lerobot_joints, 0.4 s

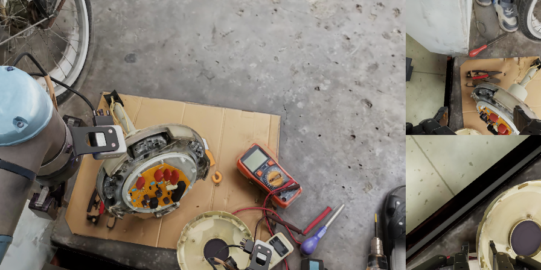R joints -41 -94 -130 -40 89 81, 395 -64 73, 9 6 -99, 51 85 10, 29. L joints -80 -79 -86 -102 98 91, 415 281 433, 2 14 -99, 98 18 4, 88. Camera 338 9 1035, 36 16 -92, 40 -92 0
{"right_j1.pos": -40.8, "right_j2.pos": -93.9, "right_j3.pos": -129.6, "right_j4.pos": -40.5, "right_j5.pos": 89.1, "right_j6.pos": 80.8, "right_grip.pos": 33, "left_j1.pos": -79.6, "left_j2.pos": -78.5, "left_j3.pos": -86.5, "left_j4.pos": -102.4, "left_j5.pos": 98.0, "left_j6.pos": 90.7, "left_grip.pos": 100}

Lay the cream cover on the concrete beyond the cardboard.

{"right_j1.pos": -40.8, "right_j2.pos": -94.8, "right_j3.pos": -130.1, "right_j4.pos": -39.2, "right_j5.pos": 89.0, "right_j6.pos": 80.8, "right_grip.pos": 34, "left_j1.pos": -79.6, "left_j2.pos": -78.5, "left_j3.pos": -86.5, "left_j4.pos": -102.4, "left_j5.pos": 98.0, "left_j6.pos": 90.7, "left_grip.pos": 100}
